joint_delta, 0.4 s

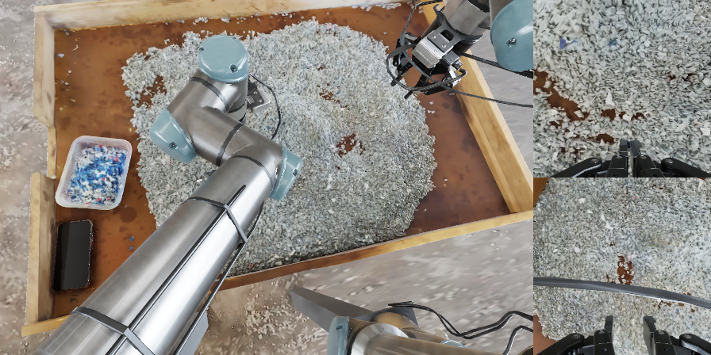R joints 67 -83 93 -100 -90 38, 548 -389 250, 0 0 -100, 87 48 0, 34. L joints 48 -64 96 -121 -90 -147, 550 -6 79, 0 1 -100, -96 -27 0, 7. Camera 252 19 730, 28 -14 -95, -20 -98 9

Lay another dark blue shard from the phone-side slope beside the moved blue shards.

R500500500500500500499 L552315750431502582493
